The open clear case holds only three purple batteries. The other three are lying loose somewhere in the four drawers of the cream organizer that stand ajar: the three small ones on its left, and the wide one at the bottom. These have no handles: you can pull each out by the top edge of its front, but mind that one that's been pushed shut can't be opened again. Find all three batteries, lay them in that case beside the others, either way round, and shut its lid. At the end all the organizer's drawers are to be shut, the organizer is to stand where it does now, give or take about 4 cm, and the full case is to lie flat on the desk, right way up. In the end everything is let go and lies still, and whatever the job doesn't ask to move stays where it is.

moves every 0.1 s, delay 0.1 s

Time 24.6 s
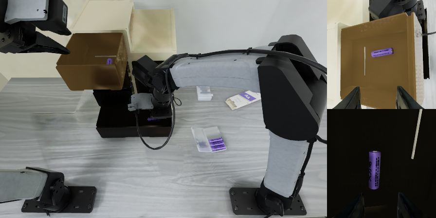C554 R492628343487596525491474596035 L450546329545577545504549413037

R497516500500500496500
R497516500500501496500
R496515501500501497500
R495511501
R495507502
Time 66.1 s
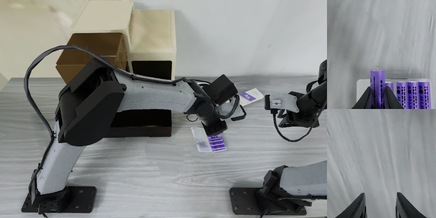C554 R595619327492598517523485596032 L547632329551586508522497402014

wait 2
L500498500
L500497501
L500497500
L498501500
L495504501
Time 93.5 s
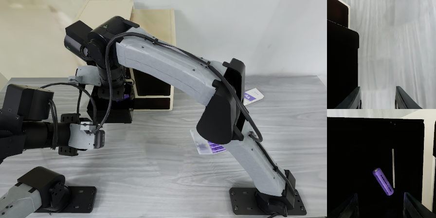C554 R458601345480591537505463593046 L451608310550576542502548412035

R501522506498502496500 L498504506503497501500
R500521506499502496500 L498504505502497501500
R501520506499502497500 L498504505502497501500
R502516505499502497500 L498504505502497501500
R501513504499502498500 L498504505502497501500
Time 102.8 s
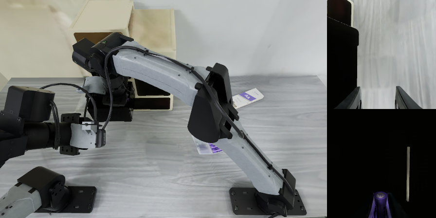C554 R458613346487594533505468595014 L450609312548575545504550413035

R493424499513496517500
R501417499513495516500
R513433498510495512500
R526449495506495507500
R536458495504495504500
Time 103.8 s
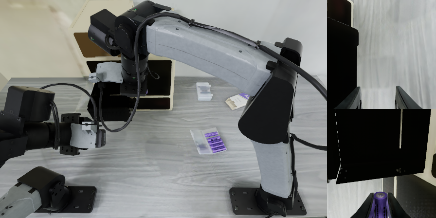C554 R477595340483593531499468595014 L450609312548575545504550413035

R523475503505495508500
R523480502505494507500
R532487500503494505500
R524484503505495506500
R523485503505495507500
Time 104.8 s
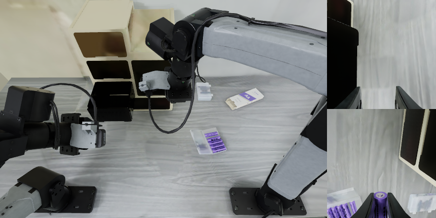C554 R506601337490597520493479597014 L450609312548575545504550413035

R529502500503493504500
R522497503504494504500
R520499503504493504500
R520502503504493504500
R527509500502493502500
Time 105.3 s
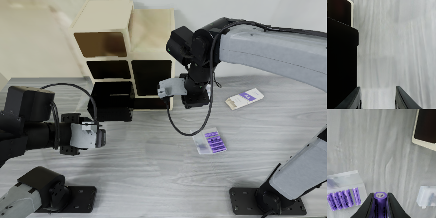C554 R518608335492599514489485598014 L450609312548575545504550413035

R522504502504494503500
R519505503504493503500
R519508502504493502500
R524513502503493501500
R518509503504493502500
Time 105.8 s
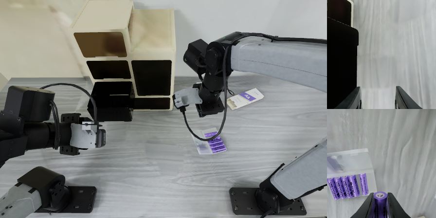C554 R530617333497600507486493599014 L450609312548575545504550413035

R517511504503493501500
R516512504503493501500
R518515503503493501500
R515513503503493501500
R509512504504493501500
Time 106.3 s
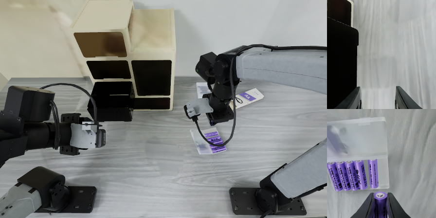C554 R540626330501600499483501598014 L450609312548575545504550413035

R504511506505494501500
R503511506504495501500
R503510507504496500500
R500508508505497501500
R498506508506497501500
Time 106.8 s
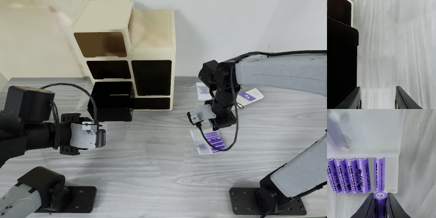C554 R542631329503600497479504598014 L450609312548575545504550413035

R496506508506497501500
R495506508506497501500
R495506507506498501500
R496503506506498501500
R496500507506498501500
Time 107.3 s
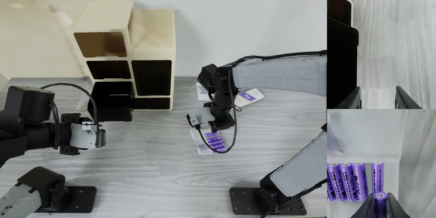C554 R542635329502600497479503598014 L450609312548575545504550413035

R497499507505498501500
R497498507505498501500
R497498506505498501500
R497497507505498501500
R497497506505498501500
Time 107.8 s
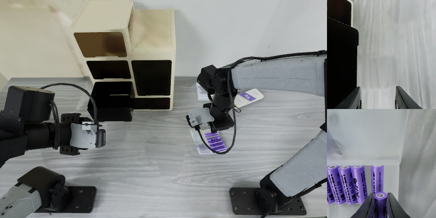C554 R542635329502600497479503598014 L450609312548575545504550413035

R497497506505498501500
R497497506506498501500
R497496506506498501500
R497497506505498501500
R498496506505498501500
R497496506505498501500
R497496506505498501500
R497496506505498501500
R497496506505498501500
R497496506505498501500
R498496506505498501500
R499496505504499501500
R499496503504499501500
R500496502503499501500
R500496502
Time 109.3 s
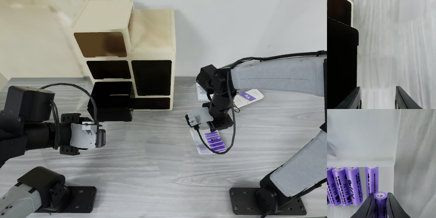C554 R541636330502600500478501598014 L450609312548575545504550413035

R500496502
R500496502
R499496502
R500496501
R500497501
R500497501
R500498501
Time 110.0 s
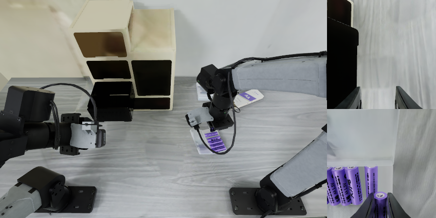C554 R541635330502600501478500598014 L450609312548575545504550413035

R500498501
R496501501 L503503510
R493505501 L506505520501499500500
R492508501 L505505534504500500500
R493510500 L503503543507500500500
R496510500 L502498537509500499500
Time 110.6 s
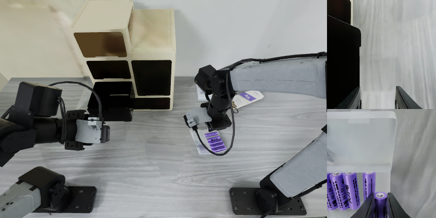C554 R539636330501600502476498597014 L451611317546577544503549413035

R497509499 L503494539511501498500
R497508499 L504493542513502497500
R497506499 L503491537512501497500
R497506498 L503491542513501498500
R498506498 L503490545514502498500
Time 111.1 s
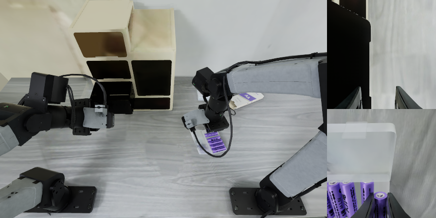C554 R538637330501600503476497597014 L451614329546574549504553415035

R499505498 L502489539513501498500
R499506497 L502486542514501498500
R498506497 L502484544514501498500
R498506497 L502482546513501498500
R499505498 L502481546511501498500
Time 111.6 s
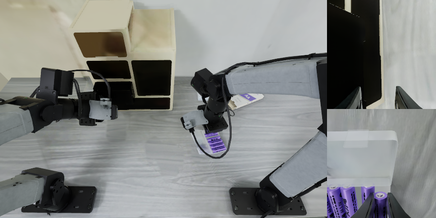C554 R537638330501600503476497597014 L451617340546572553503558419035

R501504498 L502479540511501498500
R501504498 L502479536510501497500
R501504498 L502479527509501497500
R500503499 L502480521508501497500
R500503499 L502481515508500498500
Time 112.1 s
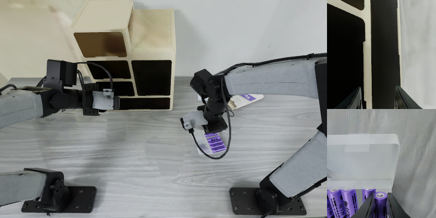C554 R537638330501600503477498597014 L451616349546570554502560420035

R500503499 L502481514508500498500
R500503499 L502481505508500498500
R500503499 L502480499508500498500
R500502499 L502481494507500498500
R500502499 L502488492504500498500
R500502499 L501498489
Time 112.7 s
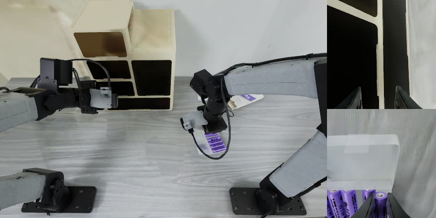C554 R537639330501600503477498597014 L451611349547565559503566425035

R501502499 L502502488
R501502499 L502503487
R501502499 L502502487
R501502499 L501503487
R501502499 L500503487497499500500
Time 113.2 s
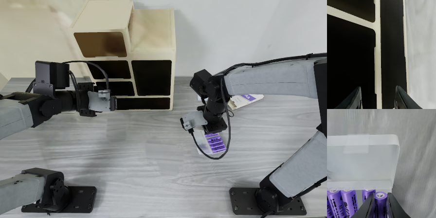C554 R537639330501600503477498597014 L451610345548564560503568426035

R501502499 L500503490497498500500
L500504494497498500500
R501502499 L500505496497498500500
L499505497497498499500
L500505497497499499500
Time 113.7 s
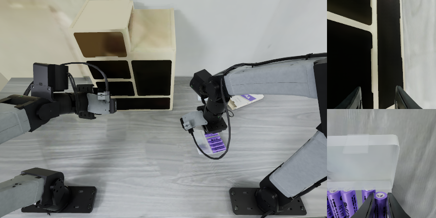C554 R537639330501600503477498597014 L451609343548564560502568426035

L500505497497499499500
L500504497497499499500
L500504497497499499500
L500504497497499499500
L500504497
R501502499 L500504497
L500503498
L500502498
hold
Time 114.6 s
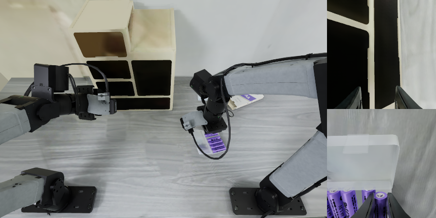C554 R537639330501600503477498597014 L451610343547565559503566425035

hold
hold
R501502499
R501502499499499499514
R501502499499499499507
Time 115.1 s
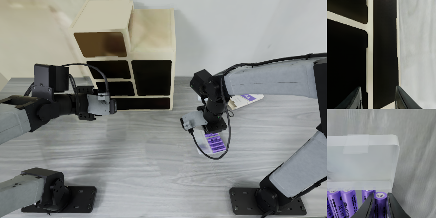C554 R536639330501600503477497597016 L451610342547565559504565425035

R501502497
R502502495
R502502496
R502502496
R501502496
R502502496
R502502496
R501499496
R502496496
R502484496 L498494496
R502473496 L495488492
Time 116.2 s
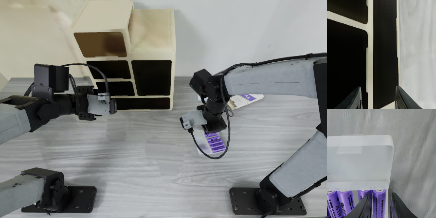C554 R536638330501600504477497597021 L451610342547565559504565424035

R501464492503502499500 L491476485501500500508
R499459490510505500500 L488465481501500500508
R500459483517508499495 L486459479501501500509
R503464477520512498495 L486459478500502500505
R507474472521515496492 L489471478498503501505
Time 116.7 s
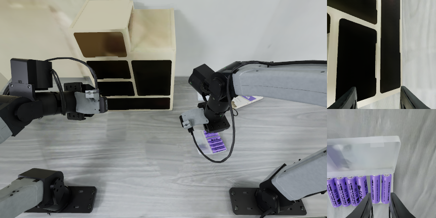C554 R535628326502599512479489597018 L447600337547563562506567426046

R508480472522517496494 L492480479497503501500
R507485474524518497494 L497490485497504501500
R507487475526519497500 L499494491498503501500
R506491477528519499500 L501495496
R506494478529520500500 L501493499
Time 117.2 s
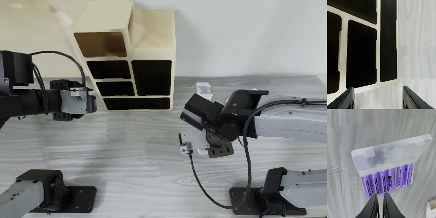C554 R535624310511593535486466593008 L444595331547566559505565424049

R505498482530520502495 L501491501502502500500
R503498487529519503495 L501491501503502500500
R503498494524517504500 L501490502503502500500
R502497499522515506500 L500490502503502500500
R500497501520512507500 L500491502503502500500
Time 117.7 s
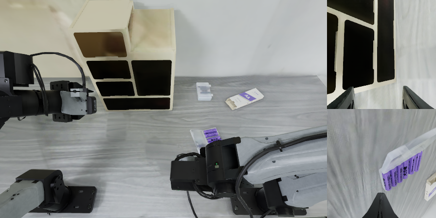C554 R535627299520579558495442581000 L444595331547566558505564423049

R499498500518509505500 L500490502503502500500
R498498501515508505500 L500490502503501500500
R498496502513506505500 L500491503503501500500
R497495503512505504500 L500491503503501501500
R496495503512504504500 L500491503503501501500
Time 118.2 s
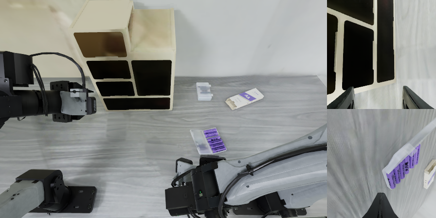C554 R534630296524570567503430571000 L444595331547566558505564423049

R495496503512503503500 L500491503503501500500
R494494503511502504500 L500491503503501500500
R494492504509501504500 L500491503503501501500
R494490504506501504500 L500491503503501501500
R494489504505500504500 L500491503503501500500
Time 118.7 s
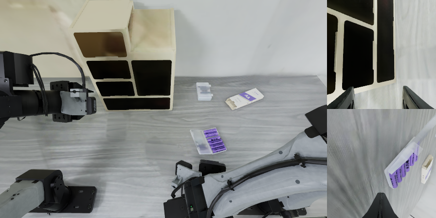C554 R535632296526564572505424565000 L444595331547566558505564423049

R494489504504500503500 L500491503503501500500
R494489504504499502500 L500491503503501500500
R494489504504499502500 L500491503503501501500
R494489504504499502500 L500491503503501501500
R494490504504499502500 L500491503503501501500
R494490504504499502500 L500491503503501500500
R494490504504499502500 L500491503503501501500
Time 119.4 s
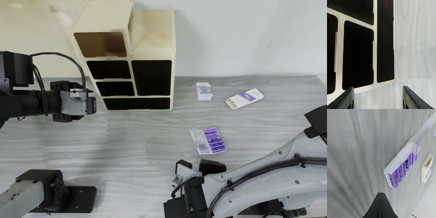C554 R535632296526564573507424564000 L444595331547566558505564423049

R494489504504499502500 L500492502503501501500
R494489504504498502500 L500493502
R494489504503498502500 L500494502
R494490504503498502500 L500494502
R494490503503499502500 L500494502
R494490503503498502500 L499494502
R494490503503498502500 L499494502
R494490503503499502500 L499494502
R494490503503499502500 L500494502
R494490503503498502500 L500494502
R494490503503498502500 L500495502
R494490504503499502500 L499496502
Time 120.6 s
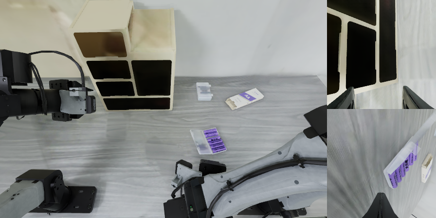C554 R535632296526563573507423564000 L444594331547566559504565424049

R494490504503499502500 L499496502
R494490503503499502500 L499496502
R494490503503499502500 L500496502
R494490504503499502500 L500495501
R494490504503499502500 L500496501
R494490503503499502500 L500497501
R494490503503498502500 L500498501
R494490503503499502500 L500498501
R494490504503499502500 L500498501
R494490504503499502500 L500498501
R494490503503499502500 L499498501
R494490503503499502500 L499498501
R494490503503499502500 L499498501
R490497505503499502500 L500498501
R486504507503500502500 L500498501
R483512508503501501500 L500498501
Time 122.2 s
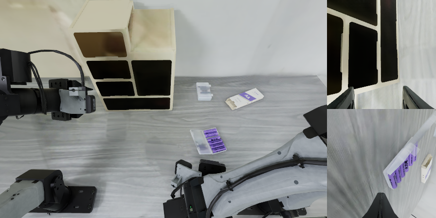C554 R534632296526563573507423564000 L444593331547565559504565425049

R482518509502501502500 L500498501
R483516512502500503500 L500498501
R485512515502499504500 L500498501
R487505518502498504500 L500498500
R490501521502498503500
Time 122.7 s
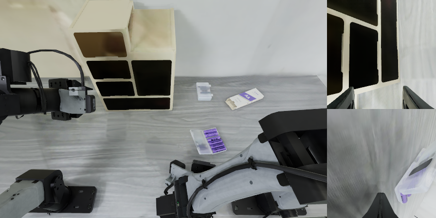C554 R530639299528563573508423563000 L444593331547565559504566425049

R493498523502498501500
R494496523502498501500
R492494520503497501500
R491493517502497502500
R491487511502497502500
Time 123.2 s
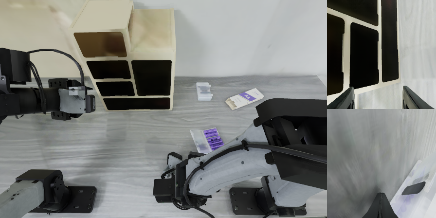C554 R529641306528562573507423563000 L444593331547565559504566425049

R493482508502498503500
R497476507502499503500
R502471507502499502500
R509469509
R514470510
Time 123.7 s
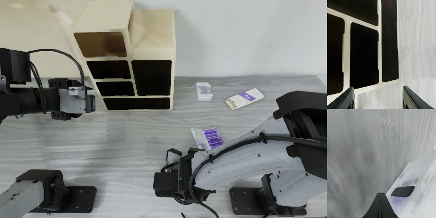C554 R528636307526563573508423564000 L444593331547565559504566425049

R522473512
R529478513502499497500
R533484514503499497500
R532489515503499497500
R530497514503498497500
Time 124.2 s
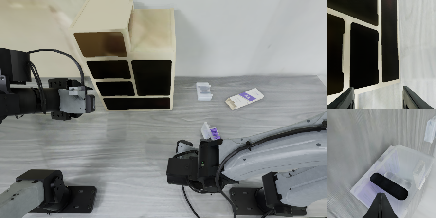C554 R536629310525564573511424564000 L444593331547565559504566425049

R525502515503498499500
R518507513503498500500
R512509513503498502500
R504510511503498502500
R501510509504498503500
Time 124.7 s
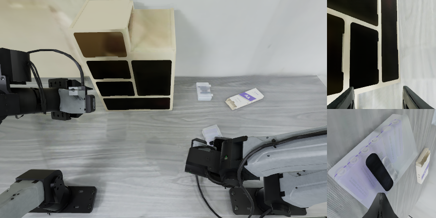C554 R549633313529563572507424565000 L444593331547565559504566425049

R496510508504498504500
R497512507504499503500
R497510506502500503500
R497510502500500504500
R497510499497500505500
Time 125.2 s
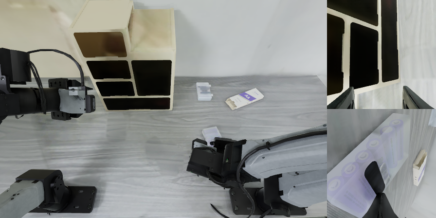C554 R549636316528558577505419559000 L444593331547565559504566425049

R497510497496500504500
R497506497495500504500
R498502497494500504500
R497490494494500504509
R496478491495500504509
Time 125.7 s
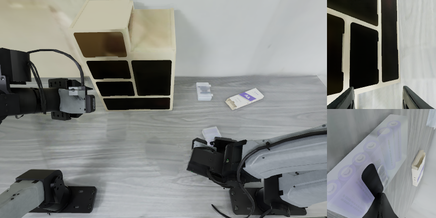C554 R549635316527558577506419559001 L444593331547565559504566425049

R494469486496500503531
R493463482498501502526
R496466480498502501530
R501469481499503500518
R506479487499504500509
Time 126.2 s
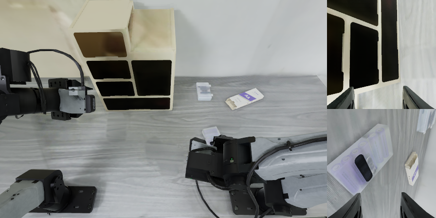C554 R545625311523561575506422562044 L444593331547565559504566425049

R507487493500504500500
R507493497500504501500
R502494499500503502500
R499495499500502503500
R498495500500501503500
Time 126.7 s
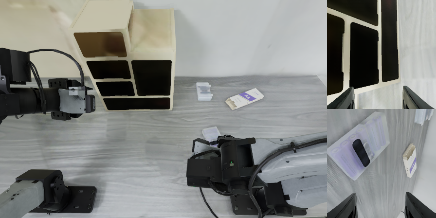C554 R547622309527561575506422562049 L444593331547565559504566425049

R497495500500501503500
R497495500
R496495500
R496495500
R496495500500500503500
R496495500
R496495500
R496495500
R496495500500500503500
R496496500
R497497500
R499498500
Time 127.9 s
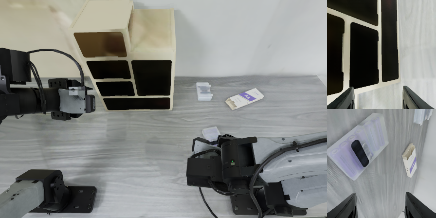C554 R547621309526561574508422562049 L444593331547565559504566425049

hold
hold
hold
hold
hold
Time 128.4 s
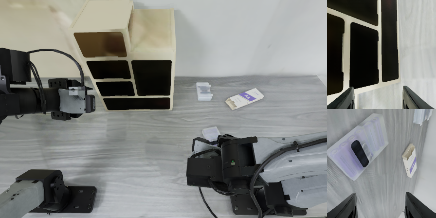C554 R547621308526561574508422562049 L444593331547565559504566425049

done
